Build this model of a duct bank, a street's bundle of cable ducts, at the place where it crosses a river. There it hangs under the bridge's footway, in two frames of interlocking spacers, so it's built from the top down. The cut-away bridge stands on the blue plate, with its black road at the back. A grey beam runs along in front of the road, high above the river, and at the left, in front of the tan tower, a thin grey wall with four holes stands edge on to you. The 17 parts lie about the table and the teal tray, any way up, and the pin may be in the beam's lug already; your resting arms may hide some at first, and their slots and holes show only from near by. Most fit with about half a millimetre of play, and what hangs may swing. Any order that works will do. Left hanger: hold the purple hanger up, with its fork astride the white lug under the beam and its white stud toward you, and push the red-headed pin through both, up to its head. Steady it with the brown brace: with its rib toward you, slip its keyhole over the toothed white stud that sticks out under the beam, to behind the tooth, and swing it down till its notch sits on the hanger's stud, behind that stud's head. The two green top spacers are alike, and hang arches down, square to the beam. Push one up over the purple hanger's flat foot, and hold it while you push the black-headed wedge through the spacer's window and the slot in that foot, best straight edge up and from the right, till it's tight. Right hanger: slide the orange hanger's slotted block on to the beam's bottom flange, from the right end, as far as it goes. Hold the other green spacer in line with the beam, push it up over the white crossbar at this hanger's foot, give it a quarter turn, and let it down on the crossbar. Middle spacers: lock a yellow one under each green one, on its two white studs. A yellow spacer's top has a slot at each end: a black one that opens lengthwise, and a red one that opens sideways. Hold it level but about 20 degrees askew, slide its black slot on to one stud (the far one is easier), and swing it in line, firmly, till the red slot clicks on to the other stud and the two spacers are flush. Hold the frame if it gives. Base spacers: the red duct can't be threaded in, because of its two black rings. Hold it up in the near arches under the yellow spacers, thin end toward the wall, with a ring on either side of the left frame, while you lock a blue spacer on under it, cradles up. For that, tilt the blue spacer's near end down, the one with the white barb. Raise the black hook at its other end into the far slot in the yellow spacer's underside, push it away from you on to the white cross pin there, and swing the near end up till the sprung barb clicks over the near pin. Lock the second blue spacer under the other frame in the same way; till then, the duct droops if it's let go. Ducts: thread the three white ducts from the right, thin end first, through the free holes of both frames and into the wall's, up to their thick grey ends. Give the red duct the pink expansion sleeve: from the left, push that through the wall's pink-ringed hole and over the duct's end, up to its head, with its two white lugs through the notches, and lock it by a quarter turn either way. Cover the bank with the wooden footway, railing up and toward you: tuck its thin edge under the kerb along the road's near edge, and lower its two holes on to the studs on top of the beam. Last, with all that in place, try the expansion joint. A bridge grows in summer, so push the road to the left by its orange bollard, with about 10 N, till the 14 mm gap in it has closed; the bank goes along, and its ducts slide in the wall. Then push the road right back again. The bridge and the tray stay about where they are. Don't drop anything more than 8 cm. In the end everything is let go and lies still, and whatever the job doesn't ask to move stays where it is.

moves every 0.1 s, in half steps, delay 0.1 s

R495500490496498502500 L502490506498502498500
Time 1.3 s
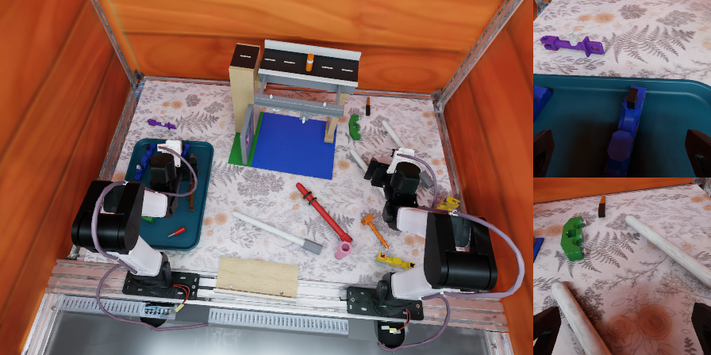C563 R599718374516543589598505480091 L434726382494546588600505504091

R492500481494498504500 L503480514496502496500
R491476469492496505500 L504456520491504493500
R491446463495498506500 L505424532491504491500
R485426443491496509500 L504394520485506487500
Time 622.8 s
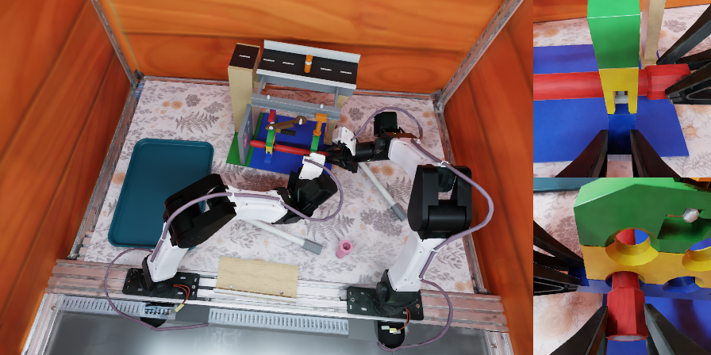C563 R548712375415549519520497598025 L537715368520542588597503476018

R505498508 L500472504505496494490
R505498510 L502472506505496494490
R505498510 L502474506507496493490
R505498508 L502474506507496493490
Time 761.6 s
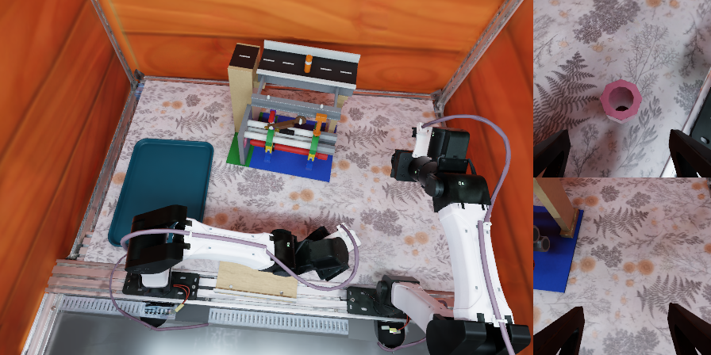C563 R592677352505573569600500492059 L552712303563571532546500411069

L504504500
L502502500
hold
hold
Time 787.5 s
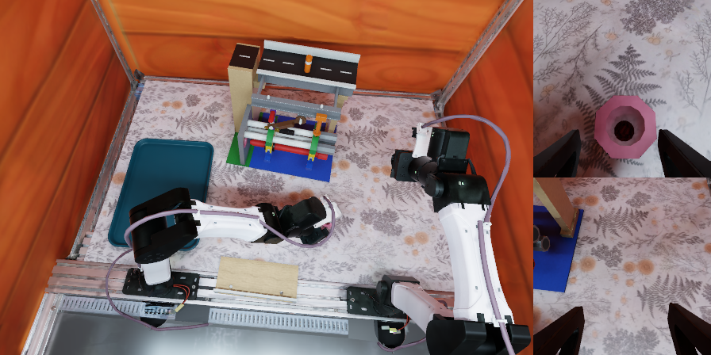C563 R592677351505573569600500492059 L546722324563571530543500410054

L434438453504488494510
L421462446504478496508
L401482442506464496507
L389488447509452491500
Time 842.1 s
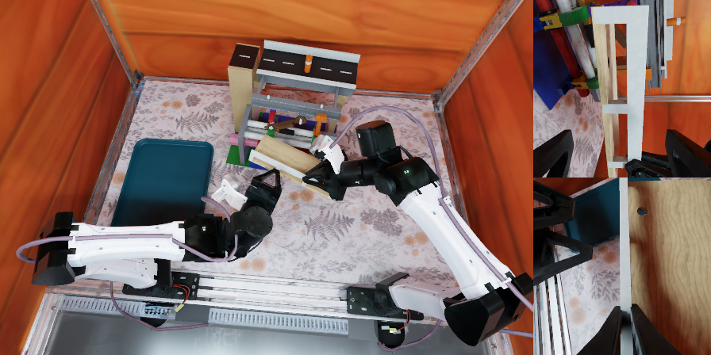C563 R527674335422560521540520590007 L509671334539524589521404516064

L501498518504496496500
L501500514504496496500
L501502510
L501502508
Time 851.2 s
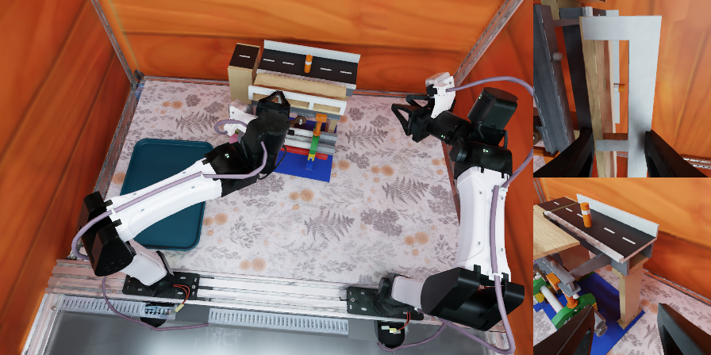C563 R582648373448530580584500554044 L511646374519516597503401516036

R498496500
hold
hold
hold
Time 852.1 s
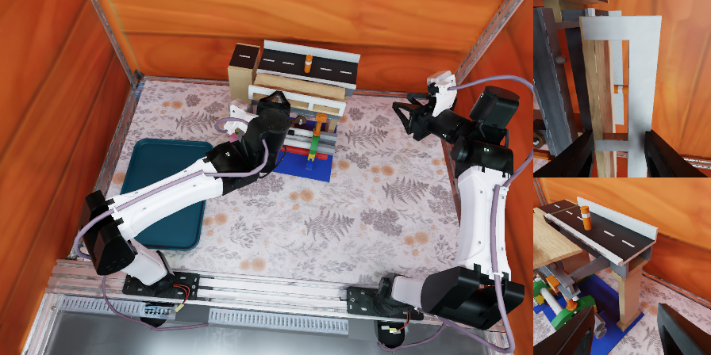C563 R582647373448529580584500555044 L511648375519518597505402517036

L502546528
L506536524
L508524519505502494490
L507518513505502494490
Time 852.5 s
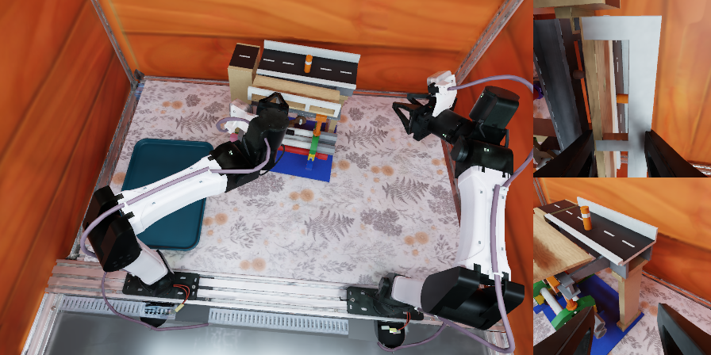C563 R582647373448529580584500555044 L511654380517518597507402517036

L505520514505502494490
L505522514504502496490
L505522512
L507522507
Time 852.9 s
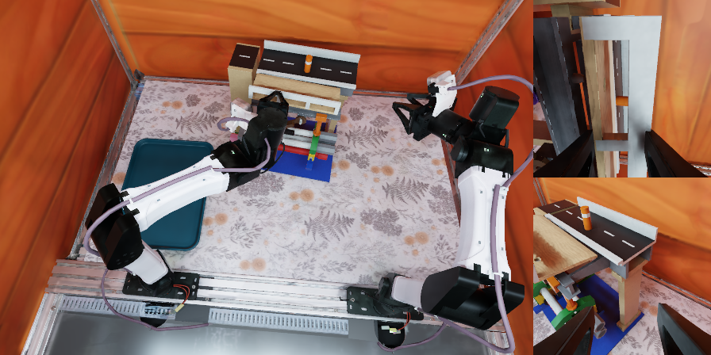C563 R582647373448529580584500555044 L511655382518517597506401516036

L506522504504500496490
L504520502
L502518502
L502514500
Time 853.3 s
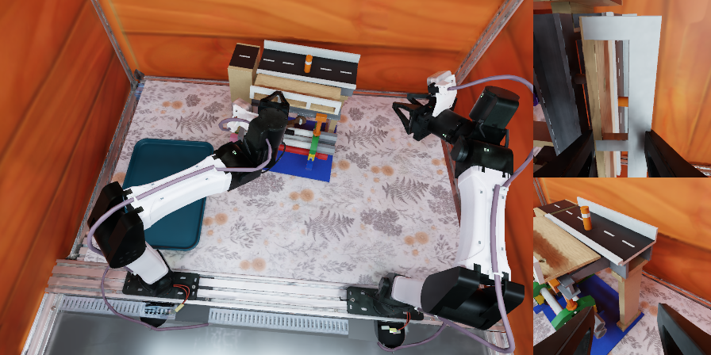C563 R582647373448529580584500555044 L512656383518516597505401515036

L500512500
L500514500
L500514498
L500512498
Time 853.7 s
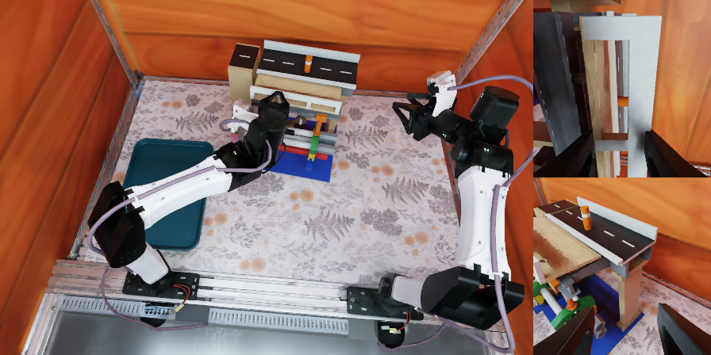C563 R582647373448529580584500555044 L512657383518515597505401515036

L500506500
hold
hold
hold
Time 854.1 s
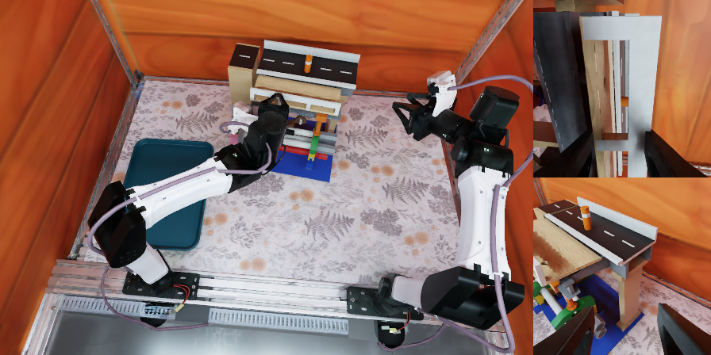C563 R582647373448529580584500555044 L512658383519515597504401514036

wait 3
L500496502
L502492506500500498490
L502488506
L503490510
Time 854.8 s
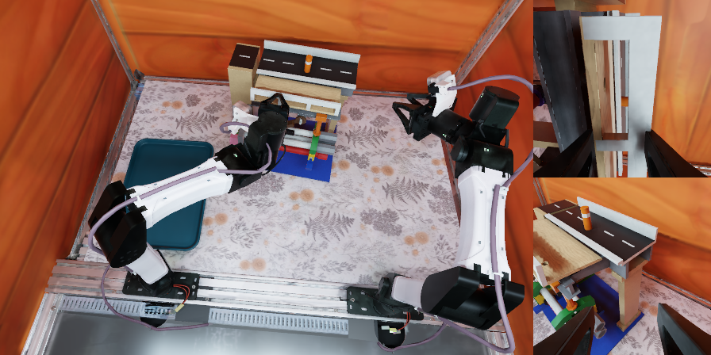C563 R582647373448529580584500555044 L512658383519515597504401514036

L503494516
L503494516
L505496516
L505498514
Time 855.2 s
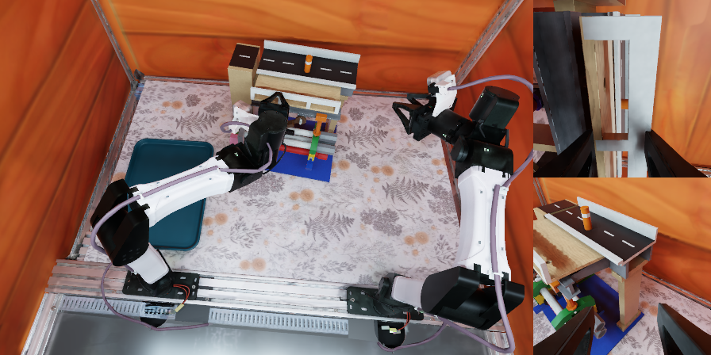C563 R582647373448529580584500555044 L512658384518514597503401514036

L507498511
L505496508
L504496506
L504496506
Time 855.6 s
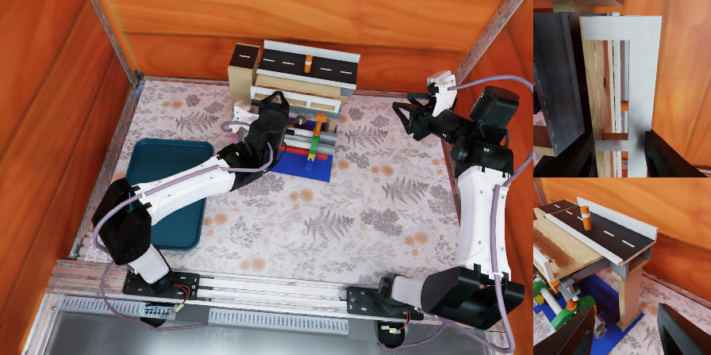C563 R582647373448529580584500555044 L512658385518513598503401513036

L504496506
L504496506
L504496506
L504498504
L504498504
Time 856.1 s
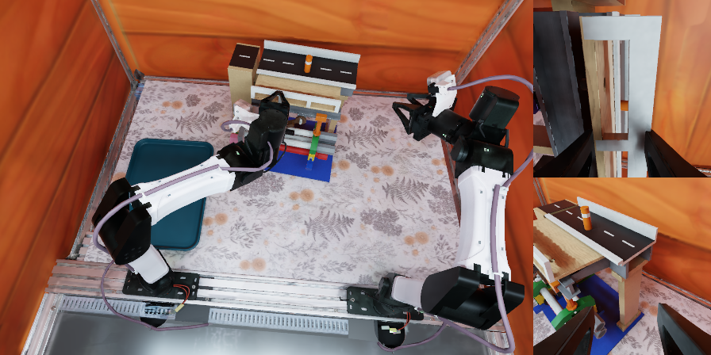C563 R582647373448529580584500555044 L512658385518514597503401513036

L500500500500500500490
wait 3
L498508498502498502490
L496514498
L494520496502496502490
L494522496502496504490
L494524496506496502490
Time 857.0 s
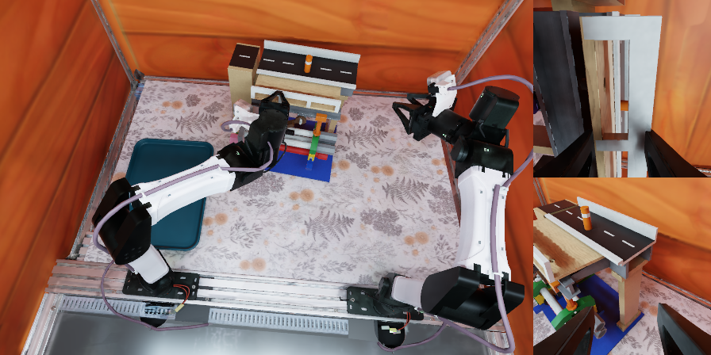C563 R582647373448529580584500555044 L512658385518513597503401513036

L494526496510496501490
L496524496514496501490
L498522496516498499490
L500518496516498499490
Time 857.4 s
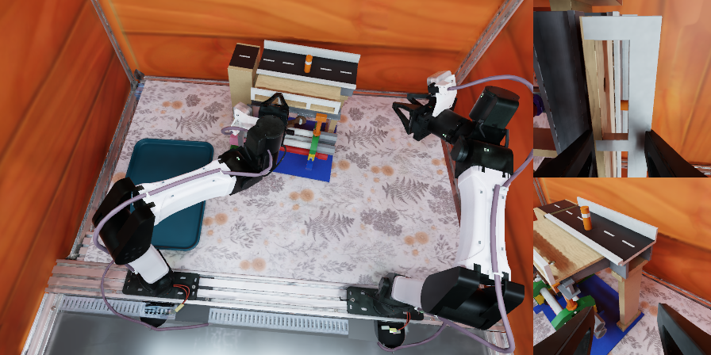C563 R582647373448529580584500555044 L512660385518508598502400508036

L500516496518500497490
L502514496516500497490
L504510496516502497490
L504506498510502497490
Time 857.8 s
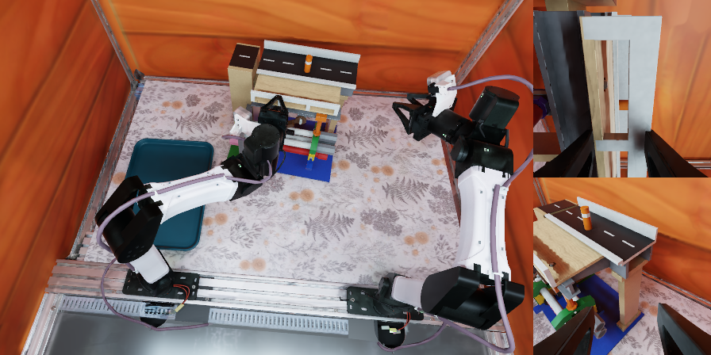C563 R582647373448529580584500555044 L512661385518500598500400500036

L504504498508502499490
L504506498506502500490
L504504498
L504506498
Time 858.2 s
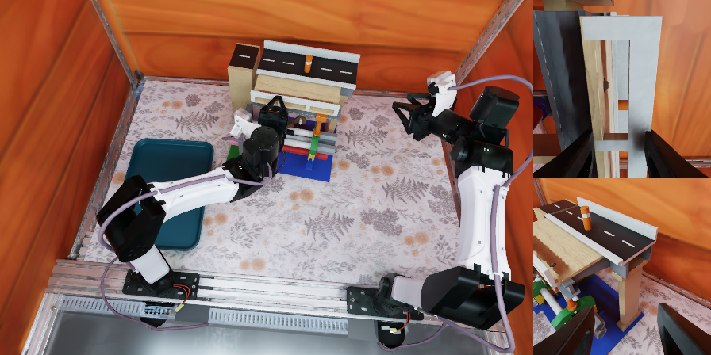C563 R582647373448529580584500555044 L512661385518498598500400499036

L504506498
L504506498
L504504498
R491500509 L501502488502502500523
R481500518498498500500 L498496480500502500523
R467500543496500498500 L500498480500502500521
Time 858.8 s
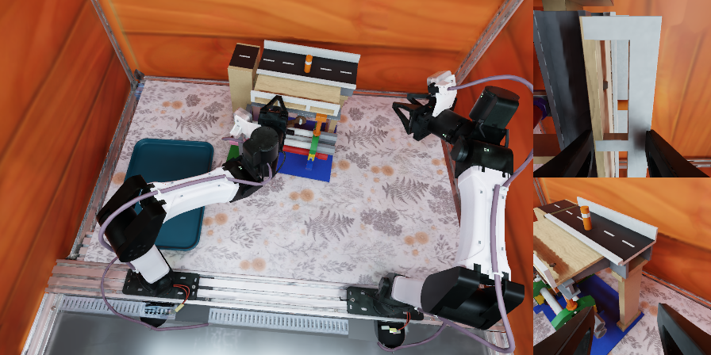C563 R581647373447530580583500555044 L512661385518498598499400498047

R455494564496500496500 L501502482
R433484588498504496500 L497502484
R420478601500508494500 L497502484
R400480604502510496500 L494496478502500500500
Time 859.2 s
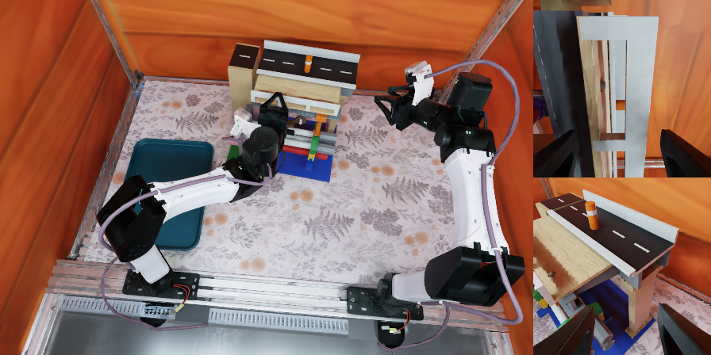C563 R571650383443535575580503559044 L512661385518498598499400498058

R394482607504514496500 L494488470504500498500
R393486595506516498500 L488490449
R397482587508518497500 L482488431
R415478569508518499500 L478492428506504505500
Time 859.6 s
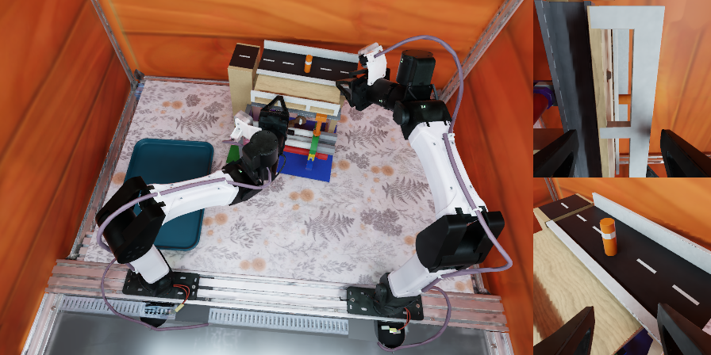C563 R549654397442539572579503562044 L513662381520498598499400498058

R432474556510518501500 L477496438509508513500
R465470541510518503500 L462510457512512529500
R484468531510516503500 L457522467518516543500
R498464524512514503500 L457532465523526558500
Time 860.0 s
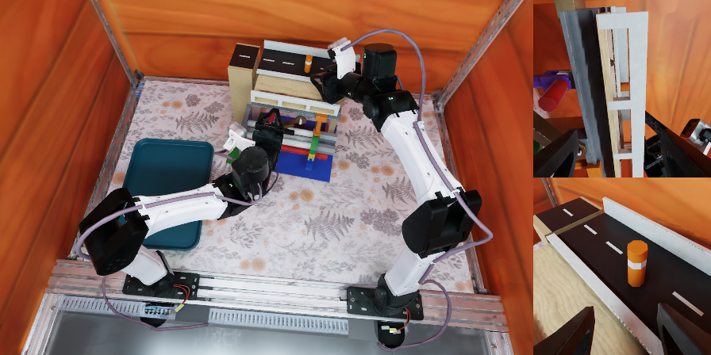C563 R537656403445541573580503560044 L509663373525496597506400495058

R504462520512510503500 L453536466526534568500
R501464516512508503500 L457544459526540578500
R501464514510506503500 L462552455525546584500
R501464514510506503500 L468560452525548588500
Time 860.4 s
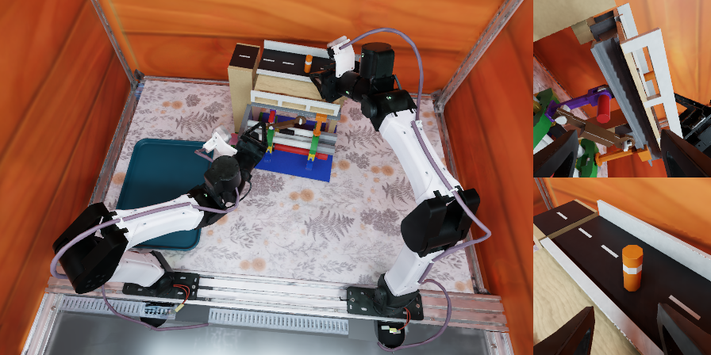C563 R537656404447540574582502558044 L499670369538498593536408484058

R501466514510506503500 L472572450523550590500
R501472510508506501500 L472580448521552591500
R498484506506504502500 L472584446521552591500
R498492504 L471586444521554591500
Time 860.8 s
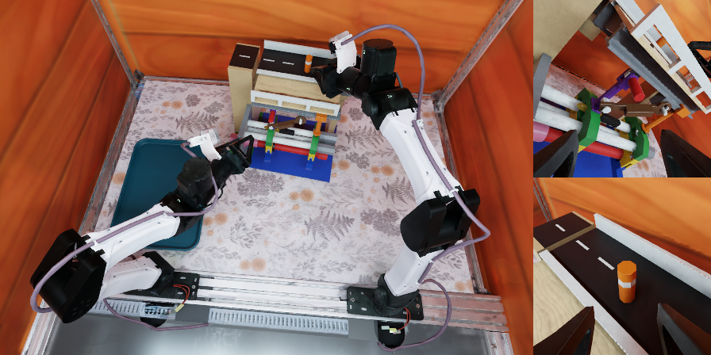C563 R537652405448537577583501556044 L490677365554506584563431465058

L471590442519554591500
L469584444519552591500
L468580446521550589500
L472576450516546579500
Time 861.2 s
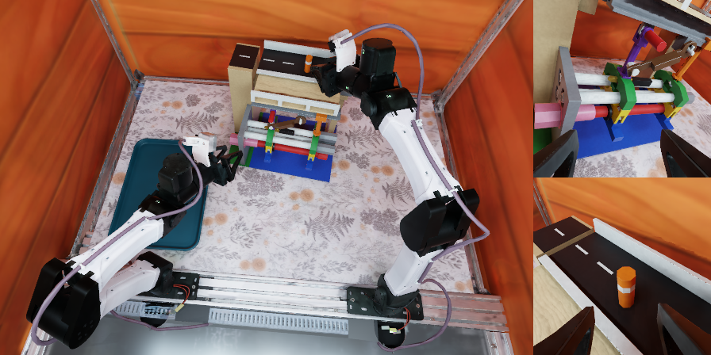C563 R537651406448536578583500555044 L482686361563522574576466445058

L476566456515540567500
L485548465512532549500
R502500500 L490530473511526537500
L496514480508518521500
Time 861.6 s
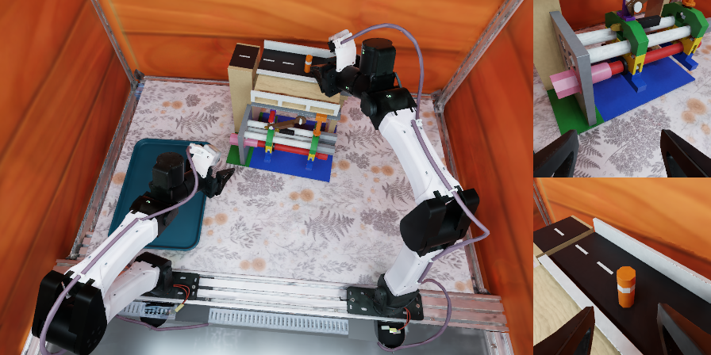C563 R537651406448536578583500555044 L477696357565539566573493432058

L501502486505512512500
L503494490504508506500
L501490492502506502500
L502488494
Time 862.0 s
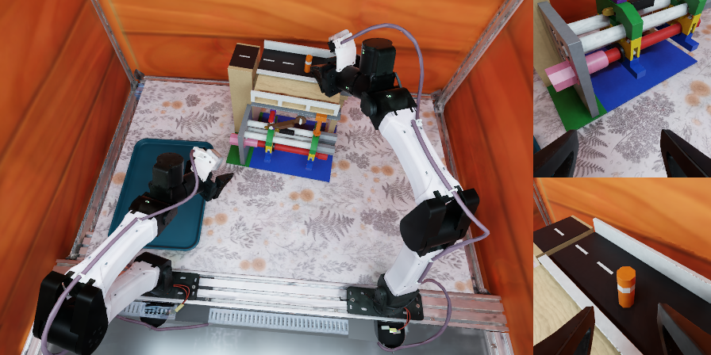C563 R537651406448536578583500555044 L477699355565542563570499429058

L502488494
L502488494
L502492496
hold
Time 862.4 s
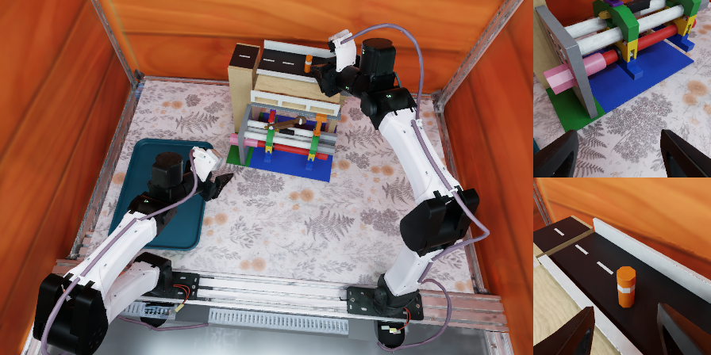C563 R537651406448536578583500555044 L477697355566542562569500427058

hold
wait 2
R496502506
R493504513
R484510523
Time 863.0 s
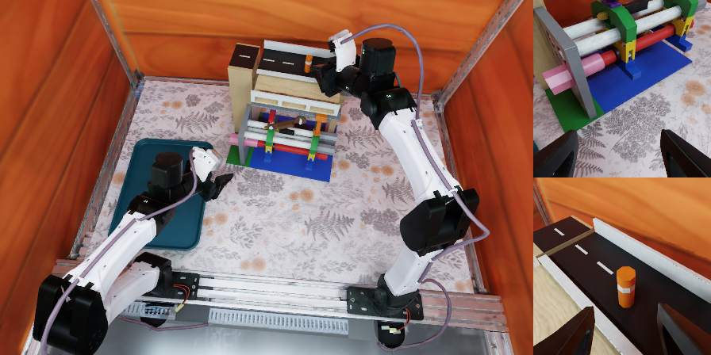C563 R537651406448536578583500555044 L477697355566542562569499427058

R481514532
R482512526
R480510522
R481506518
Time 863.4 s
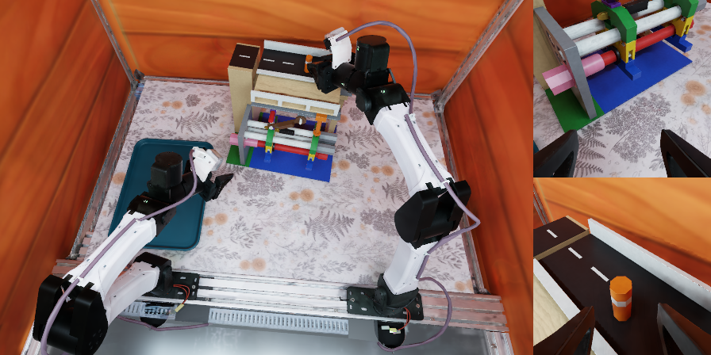C563 R535653410448536577583501555044 L477697355566542562569499427058

R483502515
R485504513
R485506515
R485506515
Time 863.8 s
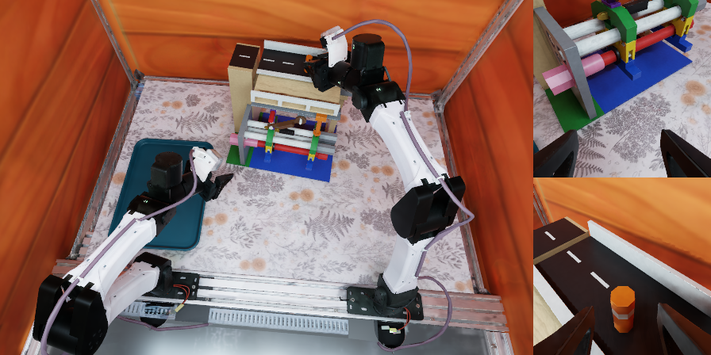C563 R533654412448536577583500556044 L477697355566542562569499427058

R487506513
R487508511
R487506511
R489502509
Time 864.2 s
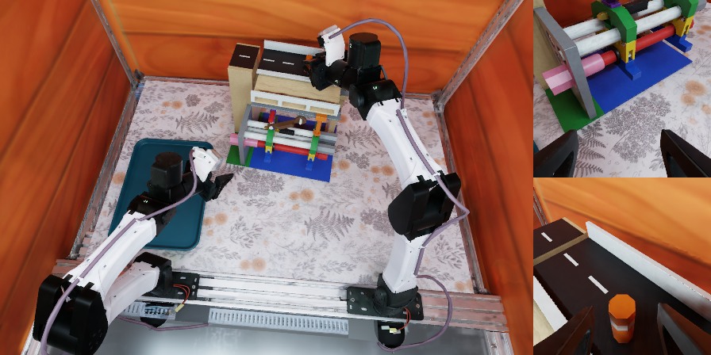C563 R532655414448536577583500556044 L477697355566542562569499427058

R491502507
R492502503
R494502502
R494502502
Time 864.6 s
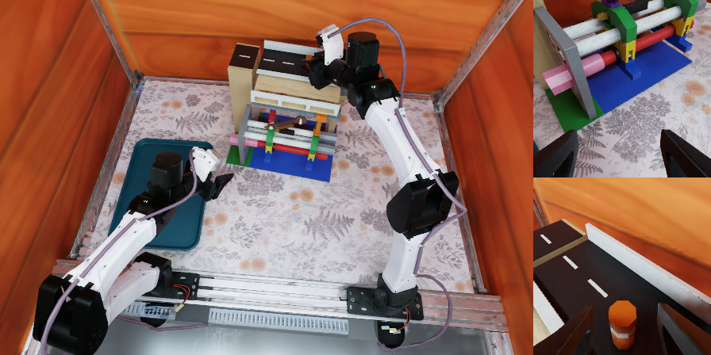C563 R532655415448536577583500556044 L477697355566542562569500427058

R494502502
R494504500
R496504500
hold
R500504502
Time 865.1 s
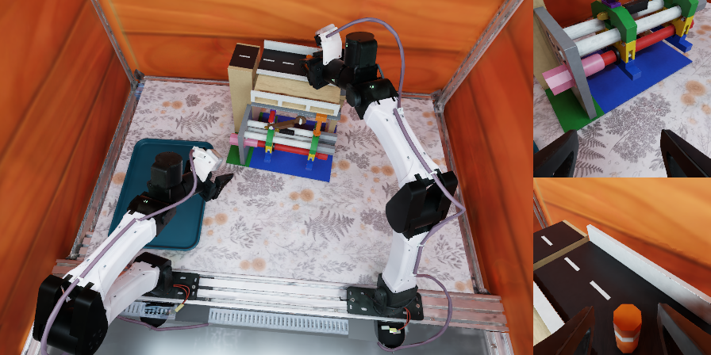C563 R531655415448536578583500556044 L477697355566542562569500427058

hold
hold
hold
hold
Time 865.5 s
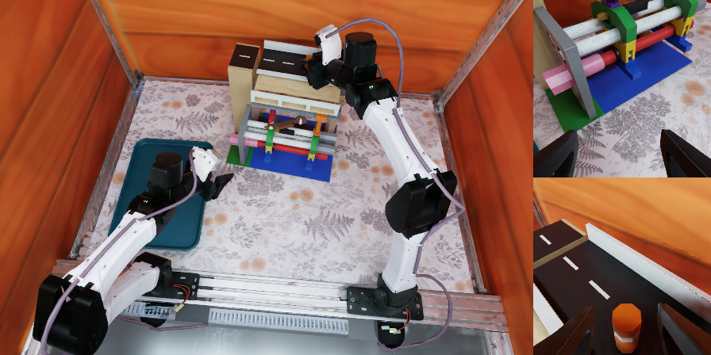C563 R531656415448536578583500555044 L477697355566542562569500427058

R502498500498500502460
R502500500498500502460
R502498500500500500476
R500500500500500500484
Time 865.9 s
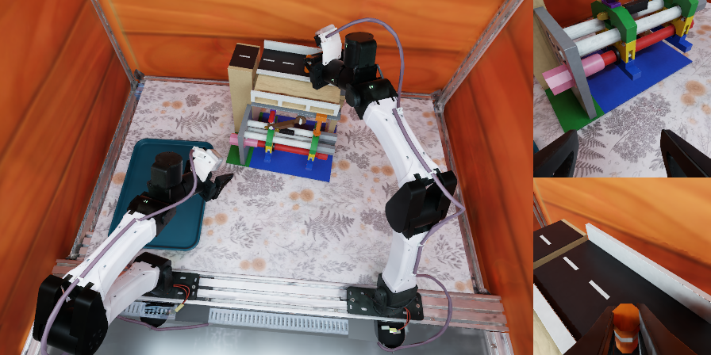C563 R531656415448536578583501555016 L477697355566542562569500427058

R500500500500500500484
R500498500500500500484
R500498500
R500498500
R500498500
R500498500
R490500497500496502490
R475502494500494502490
R463500493500490502490
R453500492500490502490
R443500491500488504490
R433498487502484506490
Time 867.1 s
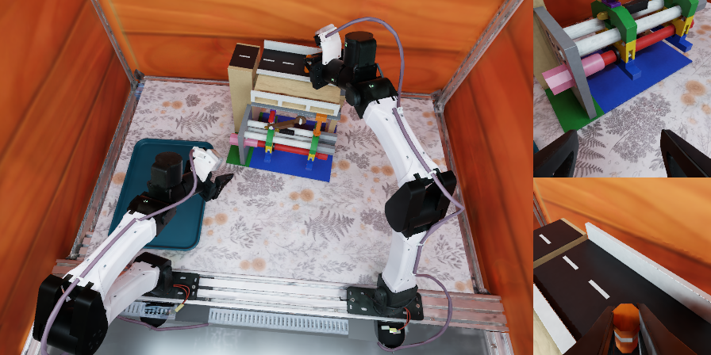C563 R531656415449537577583500555016 L477697355566542562569499427058

R423498486502482506490
R414496483503480508490
R408496479503478508490
R408494477505476510490
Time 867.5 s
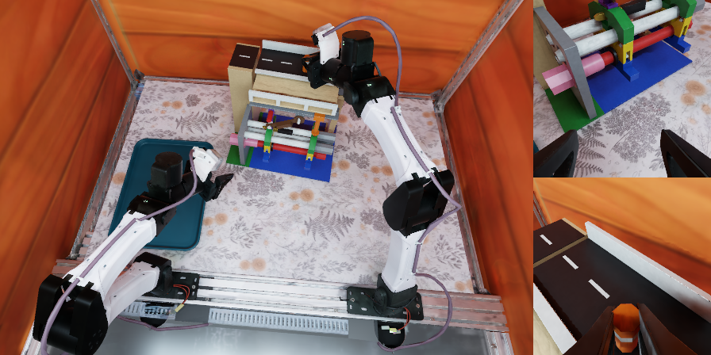C563 R529656416449538577583500555016 L477697355566542562569499427058

R408494475505476510490
R403494472505474510490
R397494470505472510490
R393492469505470512490
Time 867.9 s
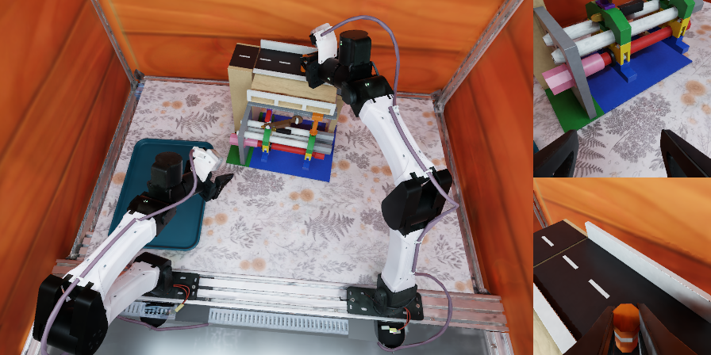C563 R528656416449538577583500555016 L477697355566542562569499427058

R393492467505470512490
R395492466505470512490
R395492466505470512490
R397492466505470512490
R397492466505470512490
R397494466505470512490
R399492466505470512490
R399492466505470512490
R401492466505470512490
R401492466505470512490
R401492466505470512490
R401492466505470512490
R403492466505470512490
R403492466505470512490
R403492466505470512490
R405494466505470512490
R403492466505470512490
R405494466505470512490
R405492466505470512490
R405492466505470512490
R405494466505470512490
R405494466505470512490
R405494466505470512490
R405492466505470512490
R405494466505470512490
R500500500500500500490
hold
R496500496
R494500496
R494500496
R494500496
R494500496
R494500496
R494500496
R494500496
R494500496
R494500496
R506502500500502500490
R522502504500506498490
R532502503500508498490
R539502505500508498490
R546504504498510496490
R556504503498512496490
R567504505498514496490
R579504506498518494490
R581506505498518494490
R591506505498518494490
R599506506498520494490
R603506506498522494490
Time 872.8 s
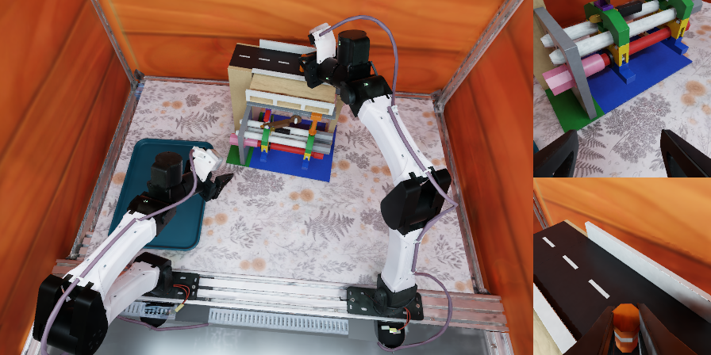C563 R528656416449538577583500555016 L477697355566542562569500427058

R611506505497524492490
R617506507495526490490
R621506506495528490490
R621506506495528490490
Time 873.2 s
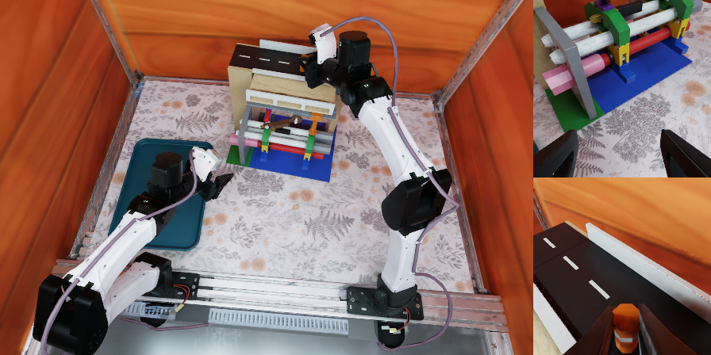C563 R528656416448537577583501555016 L477697355566542562569500427058

R621506506495528490490
R621506506495528490490
R621506506495528490490
R621506506495528490490
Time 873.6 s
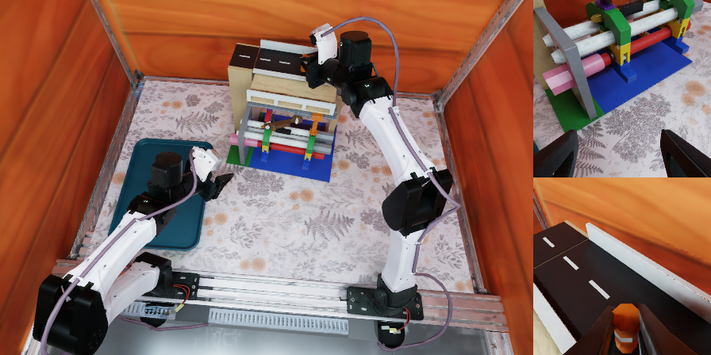C563 R528656416448537577583501555016 L477697355566542562569500427058

R621506506495528490490
R621506506495528490490
R621506506495528490490
R623506506495528490490
R623506506495528490490
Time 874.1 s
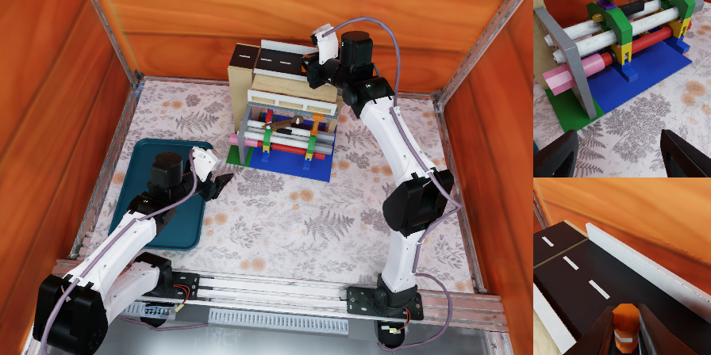C563 R529656416448537577583501555016 L477697355566542562569500427058

R623506506495528490490
R621506506495528490490
R623506506495528490490
R623506506495528490490
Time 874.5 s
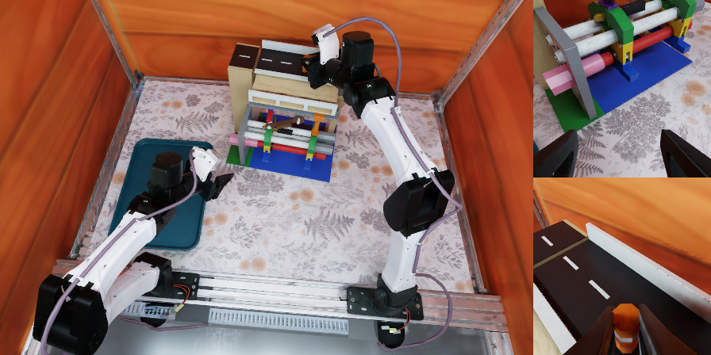C563 R529656416448537577583501555016 L477697355566542562569500427058

R623506506495528490490
R623506506495528490490
R623506506495528490490
R625508506495528490490
R625506506495528490490
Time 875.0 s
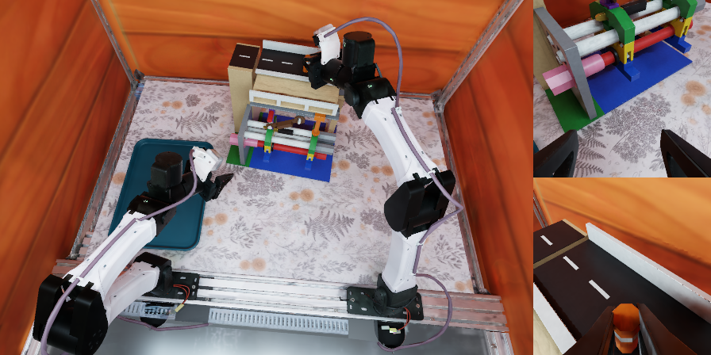C563 R530656416448537577583501555016 L477697355566542562569500427058

R623506506495528490490
R621506506495528490490
R621506506495528490490
R623506506495528490490
R625506506495528490490
R500500500500500500490
R500500500
R508500503
R510500503
R510498503
R510498503
R510500503
R510498503
R510500503
R510498503
R508498501
R508498501
R508500501
R508500501
R508500501
R508500501
R508500501
R516500503500504498490
R528500504500506498490
R543502505500510498490
R555502506500512496490
R567502505500514496490
R577504506500516496490
R587504507498518494490
R595504508498522494490
